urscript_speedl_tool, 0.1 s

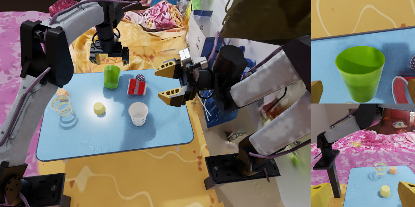R 36 401 319, -99 0 -12, -12 2 99, 73. L -151 568 553, 0 100 3, 100 0 3, 94. Camera 662, 5 84 53, 100 -6 0

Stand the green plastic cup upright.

speedl(in_tool([0.000, 0.000, 0.000, 0.00, 0.00, 0.00]), a=5) # right
rq_move(59) # right
speedl(in_tool([-0.005, -0.016, 0.077, 0.01, 0.04, -0.06]), a=5) # left
rq_move(1) # left
